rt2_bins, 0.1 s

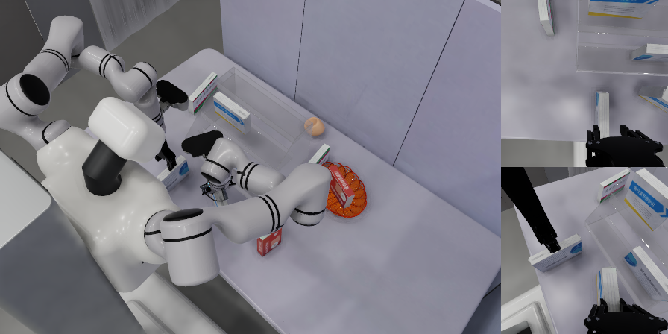R 263 -12 109, 21 28 -94, 86 -51 4, 23. L 226 151 124, 0 -3 -100, 0 -100 3, 43. Camera -189 -528 1315, 40 35 -85, 65 -76 -1

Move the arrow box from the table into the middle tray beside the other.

0 128 128 129 128 127 129 183 128 128 128 128 128 128 82
